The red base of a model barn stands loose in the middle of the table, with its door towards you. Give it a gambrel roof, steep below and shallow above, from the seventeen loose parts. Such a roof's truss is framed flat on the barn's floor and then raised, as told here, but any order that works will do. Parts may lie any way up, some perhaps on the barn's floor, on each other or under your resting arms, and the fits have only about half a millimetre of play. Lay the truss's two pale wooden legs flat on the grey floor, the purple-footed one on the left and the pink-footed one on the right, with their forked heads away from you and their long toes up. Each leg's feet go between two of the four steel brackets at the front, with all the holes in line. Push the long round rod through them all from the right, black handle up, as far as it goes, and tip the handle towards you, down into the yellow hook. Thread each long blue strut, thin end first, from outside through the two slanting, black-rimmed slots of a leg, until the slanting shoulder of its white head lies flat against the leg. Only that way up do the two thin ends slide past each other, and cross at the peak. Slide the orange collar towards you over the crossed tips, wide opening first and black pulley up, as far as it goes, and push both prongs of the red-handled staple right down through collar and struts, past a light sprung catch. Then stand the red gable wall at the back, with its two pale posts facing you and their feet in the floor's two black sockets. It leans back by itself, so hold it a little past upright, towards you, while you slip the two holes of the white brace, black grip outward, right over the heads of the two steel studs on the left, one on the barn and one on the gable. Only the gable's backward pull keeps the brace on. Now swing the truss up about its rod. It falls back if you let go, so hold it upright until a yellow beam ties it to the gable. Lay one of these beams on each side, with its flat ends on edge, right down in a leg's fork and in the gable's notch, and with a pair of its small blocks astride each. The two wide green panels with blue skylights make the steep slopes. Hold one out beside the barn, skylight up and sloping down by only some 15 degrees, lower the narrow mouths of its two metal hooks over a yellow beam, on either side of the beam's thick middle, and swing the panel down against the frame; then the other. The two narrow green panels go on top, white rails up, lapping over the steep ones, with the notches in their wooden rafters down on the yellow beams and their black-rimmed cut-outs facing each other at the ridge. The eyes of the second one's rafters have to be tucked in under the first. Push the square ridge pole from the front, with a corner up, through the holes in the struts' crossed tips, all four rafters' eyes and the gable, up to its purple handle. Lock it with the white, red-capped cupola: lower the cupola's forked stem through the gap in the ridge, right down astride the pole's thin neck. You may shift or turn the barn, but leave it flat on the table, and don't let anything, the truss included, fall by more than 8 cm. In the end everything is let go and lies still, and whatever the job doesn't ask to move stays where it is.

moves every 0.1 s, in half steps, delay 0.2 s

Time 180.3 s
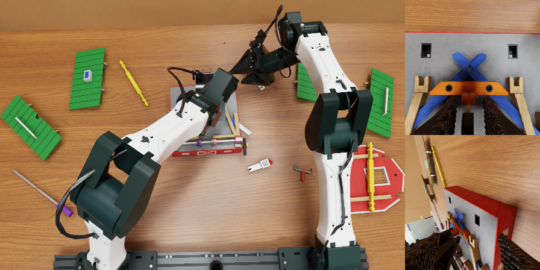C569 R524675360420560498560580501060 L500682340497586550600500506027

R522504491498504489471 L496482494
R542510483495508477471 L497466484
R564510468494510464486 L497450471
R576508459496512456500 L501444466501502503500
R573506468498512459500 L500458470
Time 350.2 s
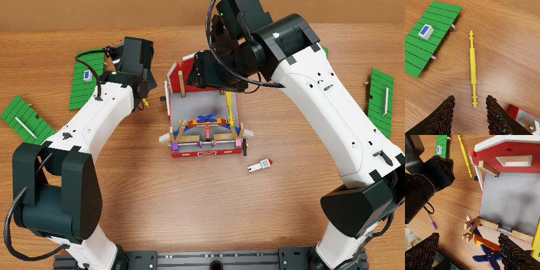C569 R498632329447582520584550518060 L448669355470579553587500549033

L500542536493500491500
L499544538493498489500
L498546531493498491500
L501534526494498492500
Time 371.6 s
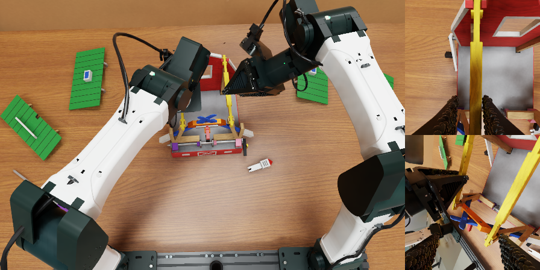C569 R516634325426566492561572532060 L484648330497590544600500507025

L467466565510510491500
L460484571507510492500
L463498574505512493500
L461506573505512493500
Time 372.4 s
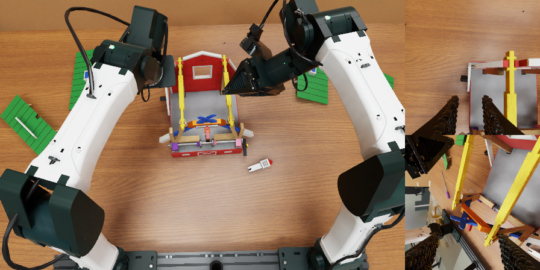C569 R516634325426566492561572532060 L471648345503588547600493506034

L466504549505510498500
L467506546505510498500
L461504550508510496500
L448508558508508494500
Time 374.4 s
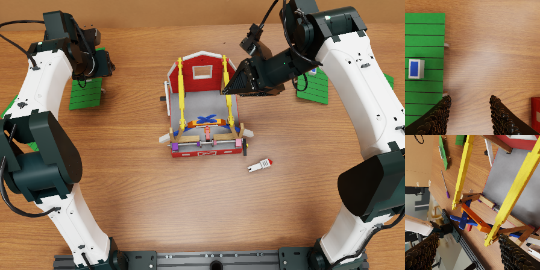C569 R516634325426566492561572532060 L426672366512588546598483506041

L451516519508508496500
L450516516507508498500
L455510518510508497500
L455510518511508498500
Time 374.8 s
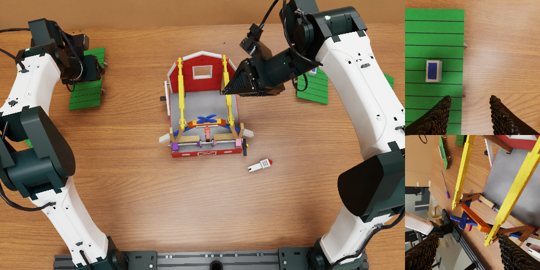C569 R516634325426566492561572532060 L417678366514587546598481506041

L456510516510506497500
L469504515509506499500
L477500517509506499500
L481496517508506501500
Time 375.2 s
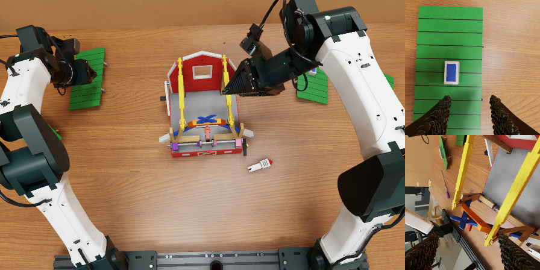C569 R516634325426566492561572532060 L409681366515587548598479507041

L479498516506504500500
L478498515506504500500
L480498514506504500500
L483498513506504500500
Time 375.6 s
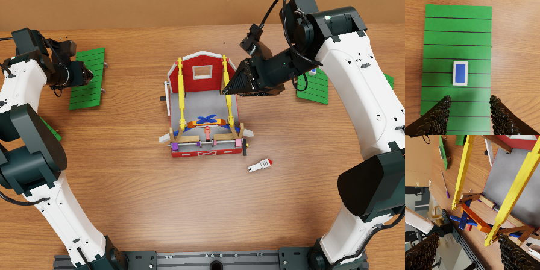C569 R516634325426566492561572532060 L407683366515586548598479507041

L483498513506504500500
L486496514506504500500
L488492515508504501500
L494490517508504501500
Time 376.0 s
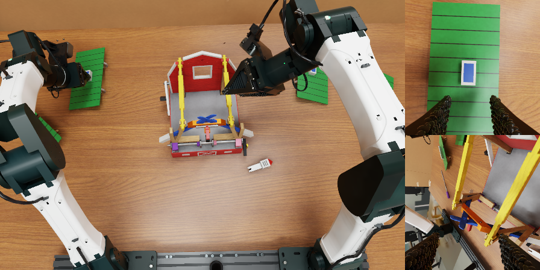C569 R516634325426566492561572532060 L404684365515586548597479507041

L497490516508504501500
L497490514506504500500
L498492512506504500500
L498492512504504499500
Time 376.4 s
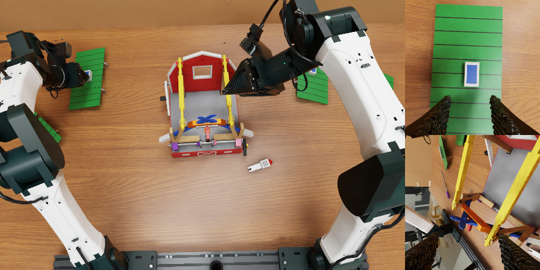C569 R516634325426567492561572532060 L404684366515586549597479507041

L497494509
L498496506
hold
hold
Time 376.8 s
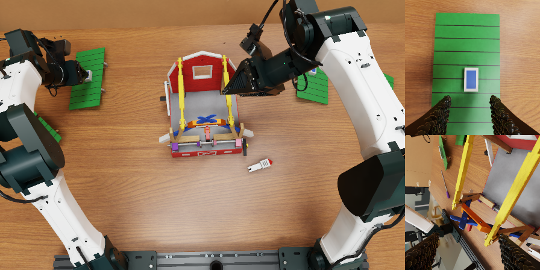C569 R516634325426567492561572532060 L403683368516584551598479505041

hold
hold
hold
hold
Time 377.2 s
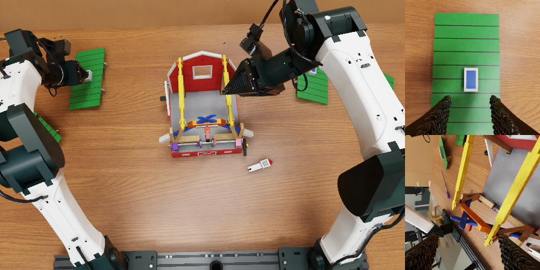C569 R516634325426567492561572532060 L403683368516585551598479505041

L506514508
L510526514
L510528514
L510526514
L510516519
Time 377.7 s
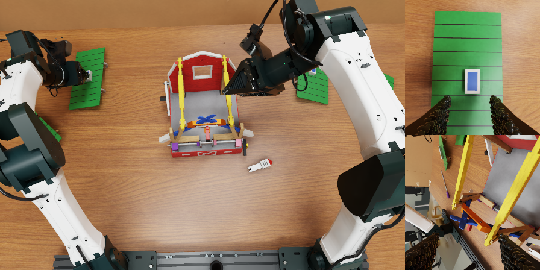C569 R516634325426567492561572532060 L403686368517585550597478505041

L512512521
L512508519
L511510517
L511510517
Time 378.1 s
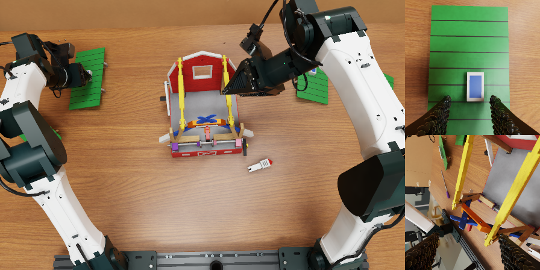C569 R516634325426567492561572532060 L404689370517585550598478504041

L511512517501498503500
L513514517
L512510515
L509504512
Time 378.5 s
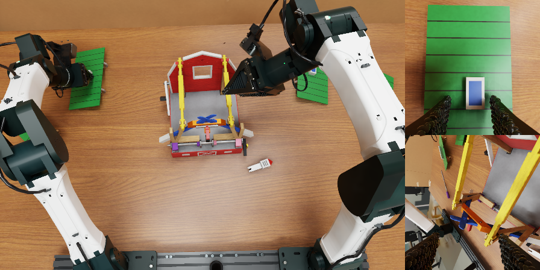C569 R516634325426567492561572532060 L404691371517585550598478504041

L506502508
L506502508
L506502506
L506502506
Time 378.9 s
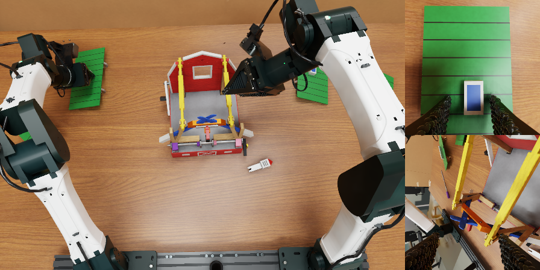C569 R516634325426567492561572532060 L404692372517585550598478504041

L507502505
L506502502
hold
hold
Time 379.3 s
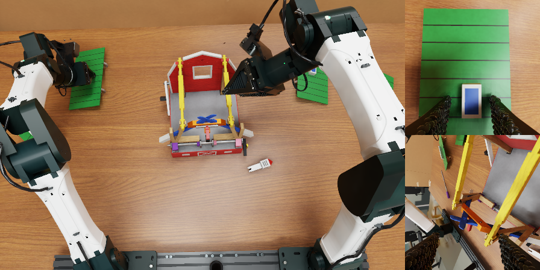C569 R516634325426567492561572532060 L405691373515585551598479505042

hold
hold
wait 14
L501502498500502500466
L501502498500502500466
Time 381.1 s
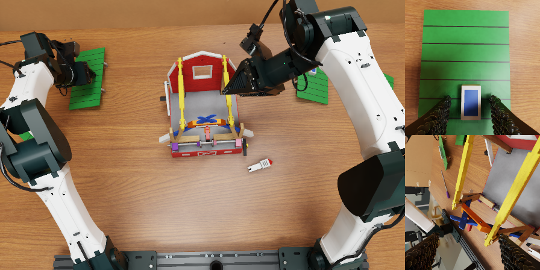C569 R516634325426567492561572532060 L405691373515585551598480505042

L501502498498500499486
L498498495497500501489
L498498495497500501489
L495498496497498501489
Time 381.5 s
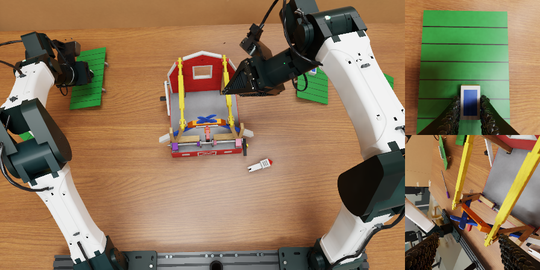C569 R516634325426567492561572532060 L406691373516584551598479504020

L496498494
L498498495
L496498494
L496498494
L497498497
L496498499
L496498499
L496496499
L496496499
L496496499
L496496499
L498496499
L497496501
L497496501
L497498501
L497498501
L497498501
L497498501
L497498501
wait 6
R492504499505498498500 L497474501
R484508497511496493500 L497450501
R479510499518496491500 L515426505504498501490
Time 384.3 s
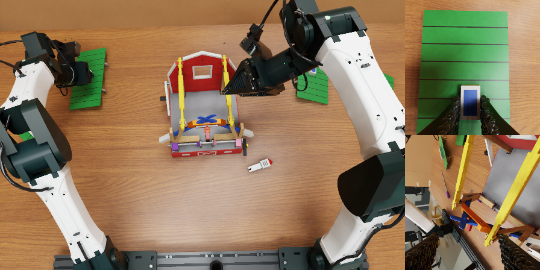C569 R516634325426566493561572533060 L406691372516585550598479505020

R471508492522496491500 L531406513510498501490
R474496489522498491500 L539396522516498502490
R477486488522498493500 L558386522519500500490
R475484491524498493500 L569388516520500498490
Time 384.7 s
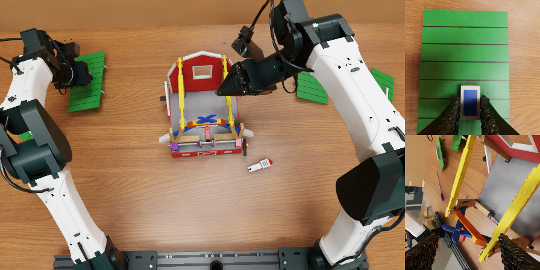C569 R511638326428569497562566542060 L408686370513588545598481509020

R473488493525498494500 L576398508516502497490
R482492491518500496500 L559420508512502496490
R482488490518502496500 L559424502512502496490
R481484493520502498500 L561424496513500494490
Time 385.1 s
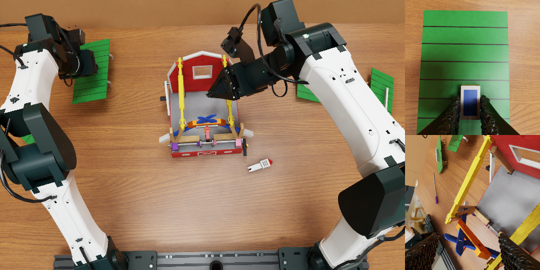C569 R506637326429570504561559553060 L417674371511587549598483508020

R475480491522500499500 L572412494515502495490
R482482490515500499500 L561416500517502495490
R487484489513500498500 L563418495517502495490
R486484491513500500500 L564424487515502495490
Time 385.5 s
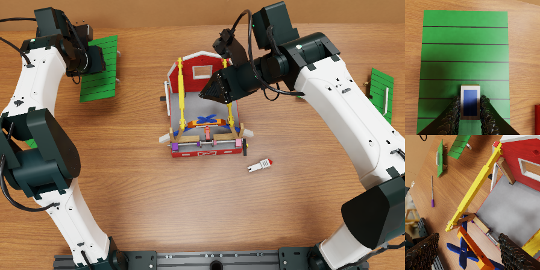C569 R502636327428569510560554559060 L426667369511586550598483509020

R484480490515500501500 L574422484513502494490
R489480490512500502500 L562428492515502495490
R495482490508502501500 L562426488515502495490
R501486492 L561430477513500494490
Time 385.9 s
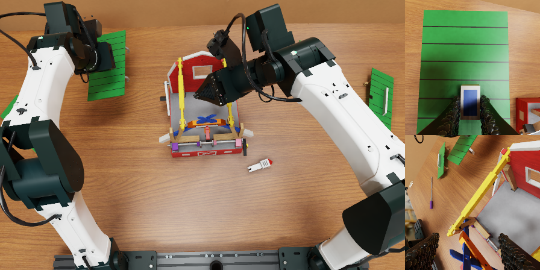C569 R500635327427567513559551563060 L435660366511585552598482508020

R501488492 L571426472513500492490
R501488492 L560434481513502492490
R501488492 L557432476513500492490
R500488494 L558438467512498491490
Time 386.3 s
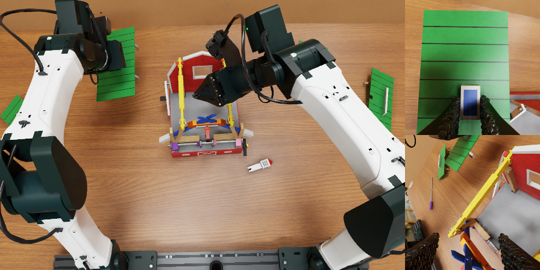C569 R500635326428568514559550563060 L444653361511584554598482508020

R499492496 L569434461512498491490
L556440473512500491490
L554440468513500492490
L553444459512498491490
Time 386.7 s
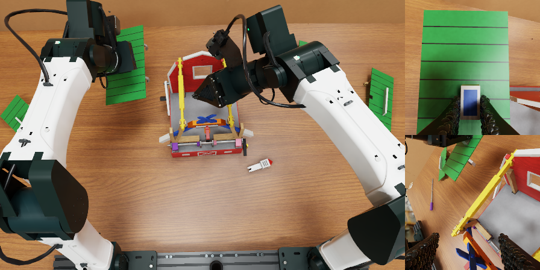C569 R500633325428567516559549564060 L452647356512582556598480509020

L562442450512498489490
L552444465512500489490
L550452460510500491490
L551464452507500492490
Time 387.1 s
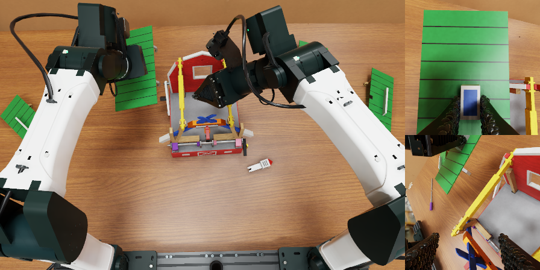C569 R500634325428567516560549563060 L460641348512580558597478510020

L557468440507502492490
L550464454510502491490
L540470463508502490490
L535484468505504493490
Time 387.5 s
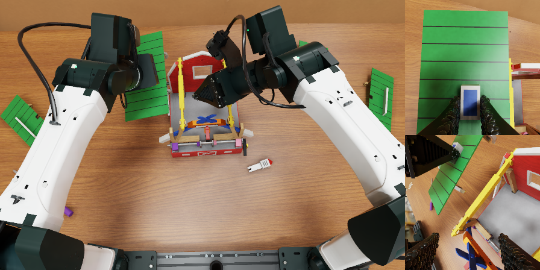C569 R500634325428567516560549563060 L467638340513580559597477509020

L535494468502506494490
L533494471505506493490
L529488478505506493490
L524484485506506494490
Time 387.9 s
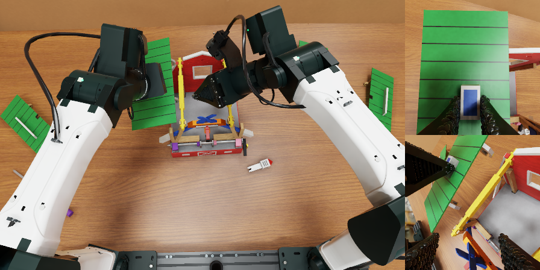C569 R500634325428567516560549563060 L471639334514580558597477509020

L522486493506506494490
L519494494506506494490
L518498496506506494490
L520498497508506494490
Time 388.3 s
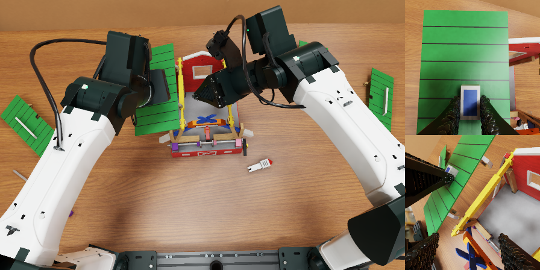C569 R500634325428567516560549563060 L472640332514581557597477508020

L520494498509506493490
L517486500509506493490
L515482501509506493490
L516480502509506493490
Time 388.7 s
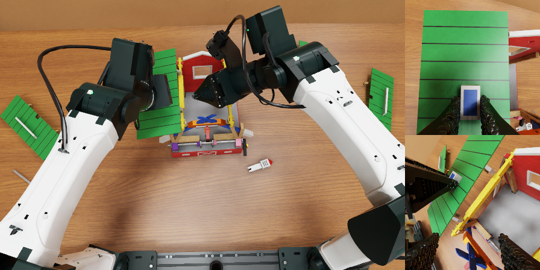C569 R500634325428567516560549563060 L473642331514581557597477508020

L516480503509506493490
L516480503506506494490
L516480503506506494490
L515482501506506494490
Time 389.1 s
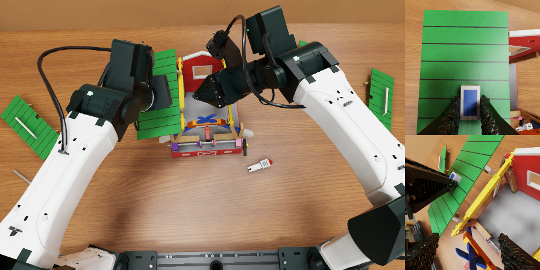C569 R500634325428567516560549563060 L473642332515580558597477508020

L512484502506504494490
L509490499503504497490
L505500498
L503506499
